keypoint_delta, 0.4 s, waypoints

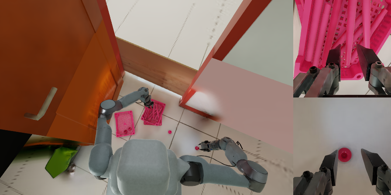R 487 1396 43, -38 93 -4, -11 0 99, 36. L 48 1366 409, 27 95 -16, 96 -28 -2, 23. Camera 1491, 0 93 36, 100 0 0

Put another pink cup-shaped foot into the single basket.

R519508494513503494509504503 L500500500505499500496501500
